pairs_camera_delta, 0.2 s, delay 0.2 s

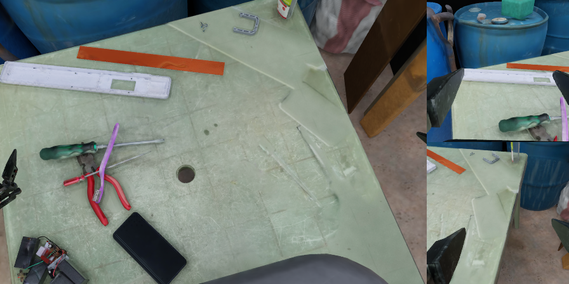R 403 -39 734, -47 -40 79, 81 -56 19, 88. L -390 15 706, 4 -82 57, 100 4 0, 88. Camera 916, 0 -35 -94

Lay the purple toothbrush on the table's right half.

L: position x=+30 y=+1 z=+35 rotation rx=-14.1 ry=-1.9 rz=+1.8 grip=-18
